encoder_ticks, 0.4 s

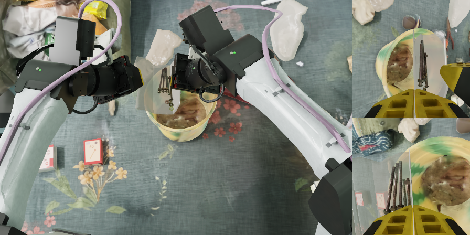R joints 36 108 98 -50 -13 39, 361 43 194, 26 47 -84, 6 -88 -47, 0. L joints -9 85 76 -51 26 -28, 344 132 225, 39 -50 -77, 7 -82 56, 0. Camera 1 7 875, 37 6 -93, 3 -100 -5
2453,3276,3163,1479,1896,2495,0,1944,3011,2915,1472,2339,1734,0

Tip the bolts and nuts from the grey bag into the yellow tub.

2394,3209,3028,1629,1883,2401,0,1865,3024,2845,1651,2232,1666,0
